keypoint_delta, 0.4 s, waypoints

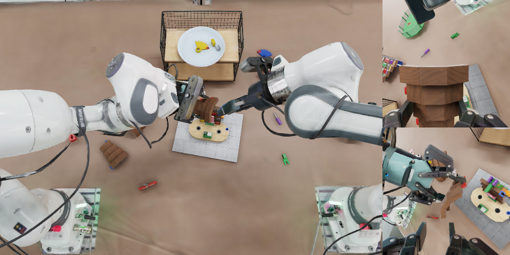R 81 729 297, -62 78 -1, 71 57 41, 34. L 14 824 350, 62 78 1, -34 28 -90, 62. Camera 1065, -3 95 32, 100 3 0

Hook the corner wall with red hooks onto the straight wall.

R487518499498497499504502504 L500500500514489536486511464
